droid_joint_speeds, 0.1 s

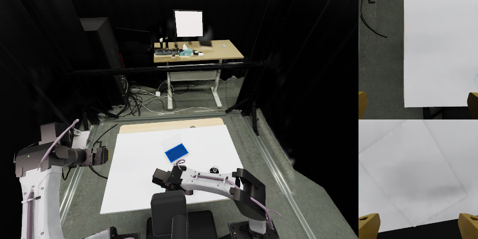R joints 64 112 85 -61 14 72, 198 7 81, 23 -8 -97, -14 -99 5, 73. L joints 14 77 98 -84 7 12, 273 358 321, 47 -1 -88, 0 -100 1, 94. Camera -49 19 865, 67 -5 -74, -9 -100 -2

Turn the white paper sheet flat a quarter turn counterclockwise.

[-0.01, 0.01, 0.01, 0.00, 0.01, 0.00, 0.23, 0.00, 0.00, 0.00, 0.00, 0.00, 0.00, 0.00]
